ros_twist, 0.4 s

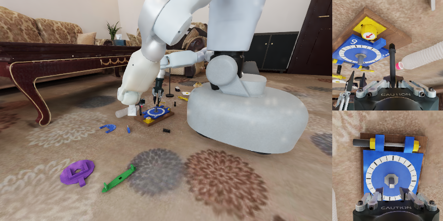R 437 51 104, 4 21 -98, -99 16 0, 35. L 466 199 139, 47 -72 -50, 84 54 1, 11. Camera -126 840 474, 47 -78 -41, -86 -52 0

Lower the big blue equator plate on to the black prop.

right_twist: {linear: {x: 0.003, y: 0.009, z: -0.054}, angular: {x: 0.00, y: 0.00, z: 0.01}}
right_gripper: {position: 0.036}
left_twist: {linear: {x: 0.000, y: 0.000, z: 0.000}, angular: {x: 0.00, y: 0.00, z: 0.00}}
left_gripper: {position: 0.000}
